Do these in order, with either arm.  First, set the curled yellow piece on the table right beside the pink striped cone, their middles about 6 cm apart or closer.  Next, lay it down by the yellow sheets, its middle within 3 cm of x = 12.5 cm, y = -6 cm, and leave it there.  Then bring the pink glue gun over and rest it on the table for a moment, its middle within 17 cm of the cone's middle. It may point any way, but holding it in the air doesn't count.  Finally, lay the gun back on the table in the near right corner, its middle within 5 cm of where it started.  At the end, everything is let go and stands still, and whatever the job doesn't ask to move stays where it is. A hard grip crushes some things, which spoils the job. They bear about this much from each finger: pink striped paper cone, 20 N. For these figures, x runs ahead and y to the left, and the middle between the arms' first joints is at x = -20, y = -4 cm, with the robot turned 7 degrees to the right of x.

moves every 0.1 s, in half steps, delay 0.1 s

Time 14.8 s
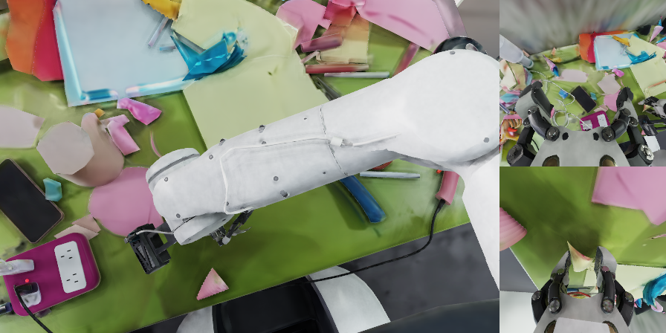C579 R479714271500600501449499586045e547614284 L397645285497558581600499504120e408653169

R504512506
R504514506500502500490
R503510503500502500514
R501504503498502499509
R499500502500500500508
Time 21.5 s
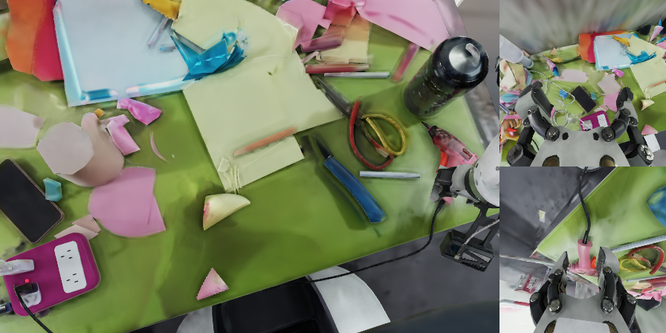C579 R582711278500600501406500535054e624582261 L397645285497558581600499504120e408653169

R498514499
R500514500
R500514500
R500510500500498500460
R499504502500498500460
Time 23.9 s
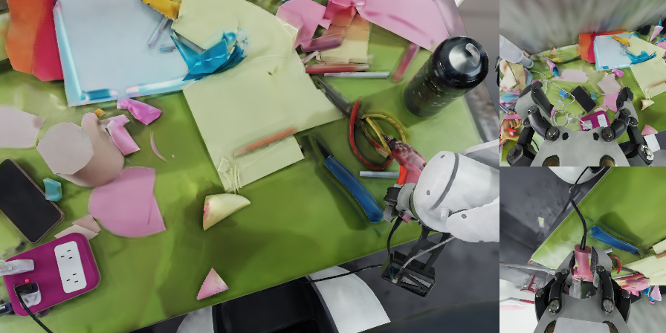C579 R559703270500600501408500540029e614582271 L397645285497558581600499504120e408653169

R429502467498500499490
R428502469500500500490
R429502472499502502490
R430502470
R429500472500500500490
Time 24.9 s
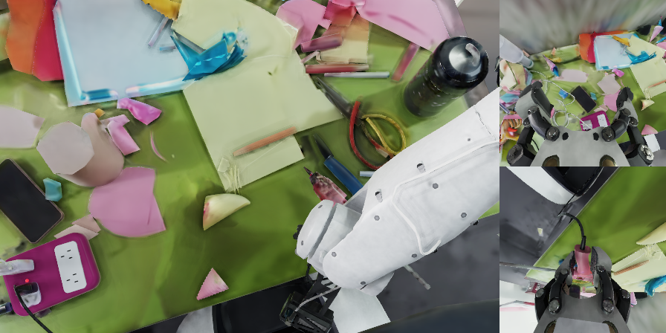C579 R523703255501600500411500545029e575591288 L397645285497558581600499504120e408653169

R432514475502502501490
R441516474
R462512482
R480520491e485530501
R489528496e493534502
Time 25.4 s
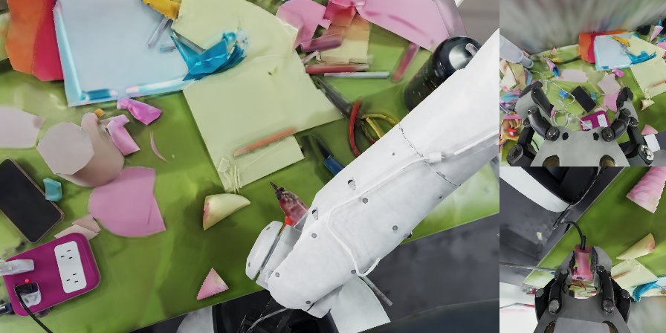C579 R510706250500600501411500546029e561597288 L397645285497558581600499504120e408653169

R491530495497502501490
R495526496
R497522497
R497514497
R496512499
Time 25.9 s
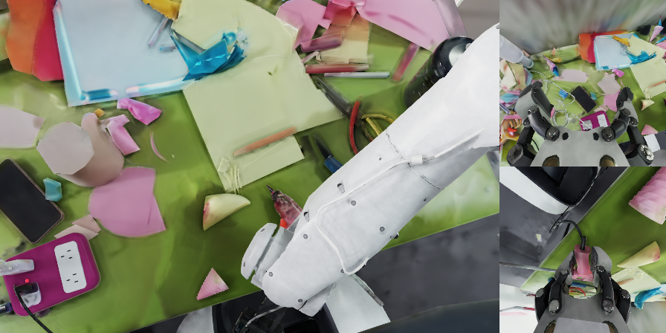C579 R508712249500600500412500547029e559603288 L397645285497558581600499504120e408653169

R498514499
R499512497
R501512498
R499512497
R501508498
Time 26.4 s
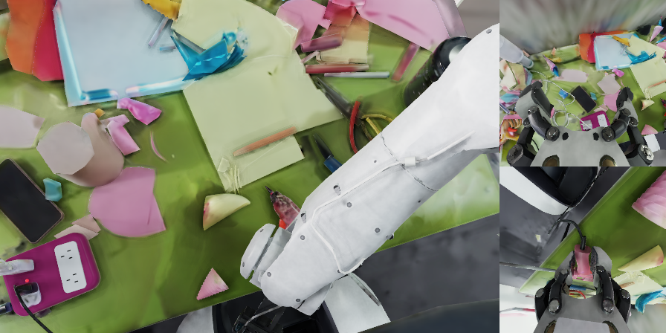C579 R508715249500600500412500547029e559605288 L397645285497558581600499504120e408653169

R501508498
R501508498
R501508498
R501508498
R501508498
R501508498
R501508498
R501508498
R501508498
R501508498
R501506498
R501506498
R501508498
R501508498
R501508498
R501506498
R504472500
R508436501
R528436517
R547460528504496501490
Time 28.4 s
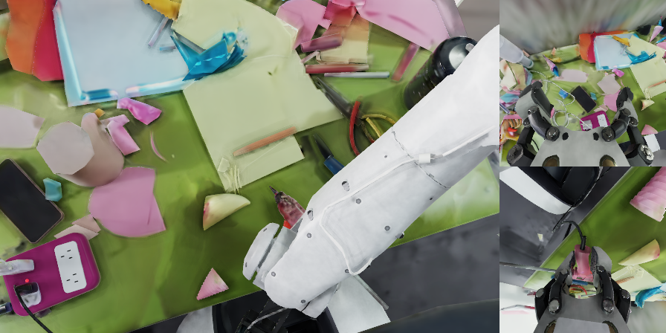C579 R510708249500600500412501547029e562601288 L397645285497558581600499504120e408653169

R562476529
R565484526500498500490e586488498
R566494529500498500490e594496494
R571500528500498500490
R543500516
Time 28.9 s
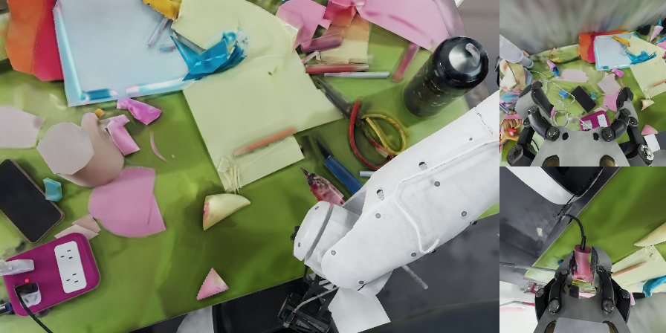C579 R525704256500600501410500543029e581595288 L397645285497558581600499504120e408653169

R545498517
R557498523500498500490
R572500529500498500490
R545500517
R545498517
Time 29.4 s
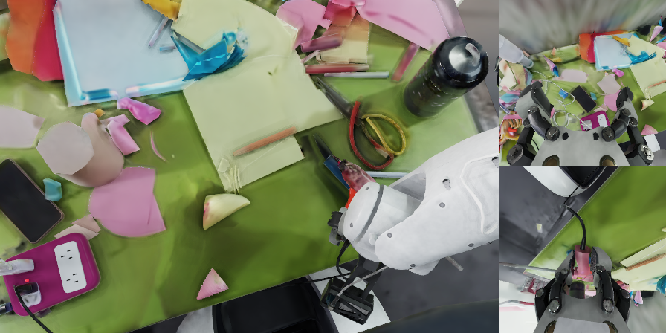C579 R539704261500600501409500541029e598593283 L397645285497558581600499504120e408653169

R556498523500498500490
R571500528500498500490e592502447
R543500516e556500463
R543500516
R556498523500498500490
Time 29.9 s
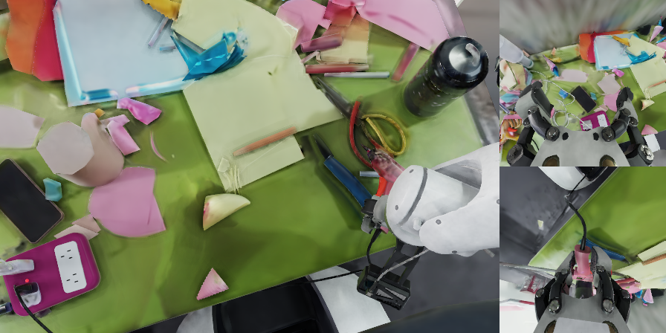C579 R551704266500600501408500539029e614592274 L397645285497558581600499504120e408653169

R569498528500498500490
R542498520e530480466
R542500520e519470471
R560498528501496498490
R571498533
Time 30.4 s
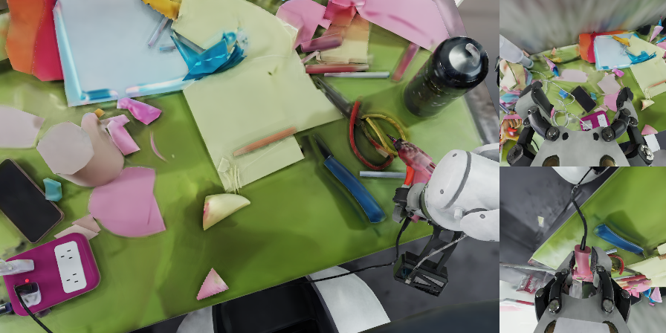C579 R564704270500600500407500536029e624589263 L397645285497558581600499504120e408653169

R543498522
R541506522e480444503
R547514522502498501490e461430518
R567514527502496494490
R547510517
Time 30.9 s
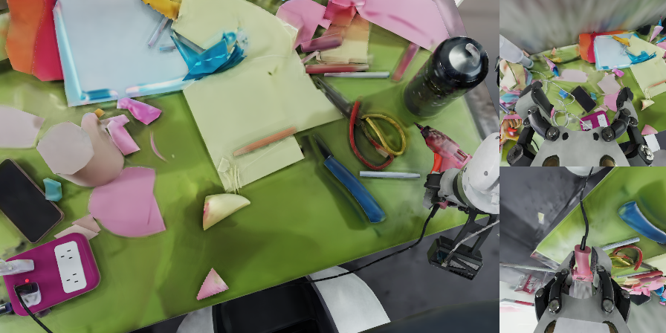C579 R576705276499600500407499535029e626582258 L397645285497558581600499504120e408653169

R526518512
R511524506e489506519
R504526500e487510523
R507522498
R506518500
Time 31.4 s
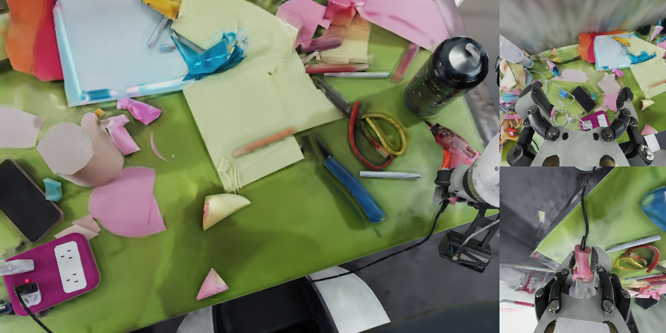C579 R581710278500600500407500536029e624581260 L397645285497558581600499504120e408653169

R503514503
R501514503
R501514503
R502514501
R502510501
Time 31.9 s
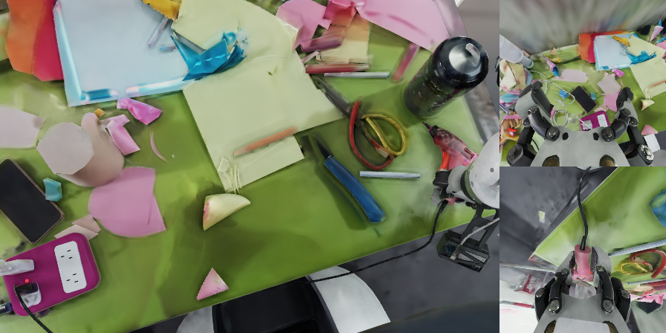C579 R582714278500600500406500535029e624584262 L397645285497558581600499504120e408653169

R502504501
hold
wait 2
R499502502500498500524
R500500500500498500524
R501500498500500500521
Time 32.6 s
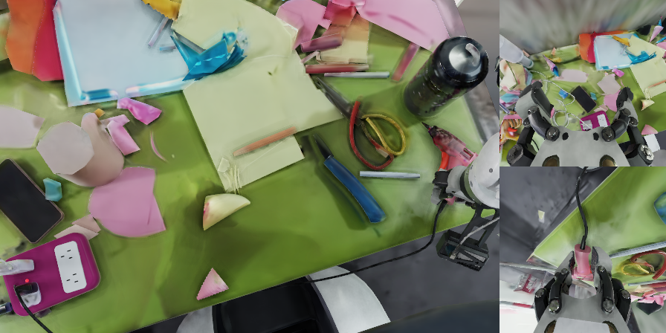C579 R582715278500600501406500535039e624585262 L397645285497558581600499504120e408653169

R501500498500500500505
hold
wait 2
R500464500
R500428500
R500408506
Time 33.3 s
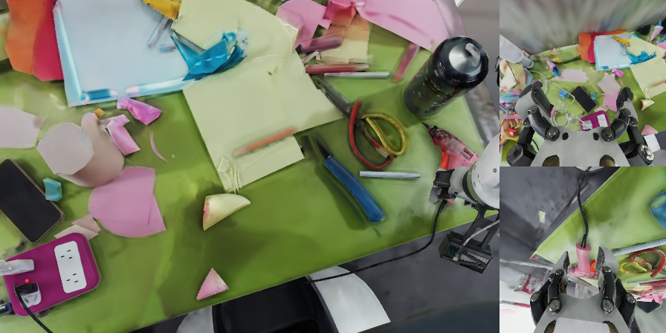C579 R582710277500600500406500535051e623581261 L397645285497558581600499504120e408653169

R502406507
R502444507e477440475
R502480505e485474494
hold
hold
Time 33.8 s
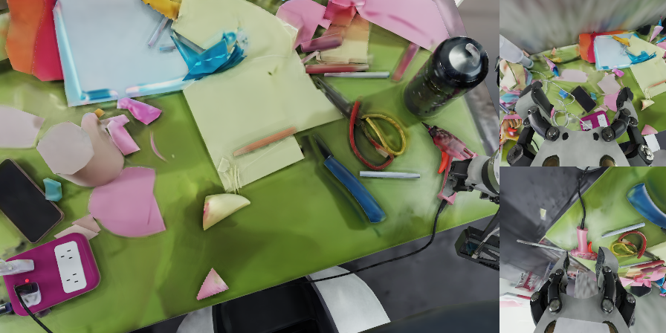C579 R582696278500600501406499535051e620567254 L397645285497558581600499504120e408653169

hold
hold
hold
hold
hold
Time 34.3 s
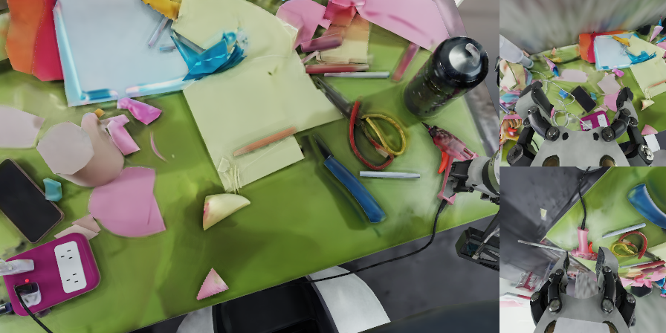C579 R582697278500600501406500535051e619566254 L397645285497558581600499504120e408653169

hold
hold
hold
hold
hold
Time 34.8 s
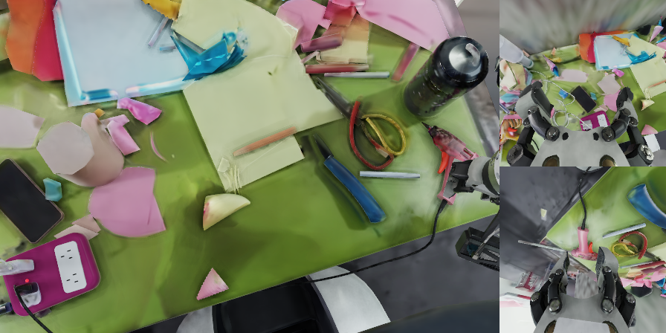C579 R582697278500600501406500535051e619566254 L397645285497558581600499504120e408653169

hold
hold
hold
hold
hold
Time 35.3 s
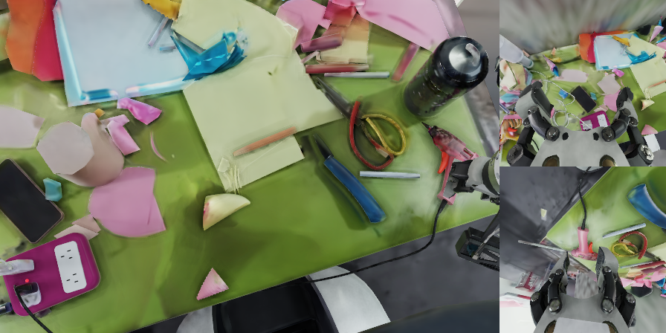C579 R582697278500600501406500535051e619566254 L397645285497558581600499504120e408653169

done
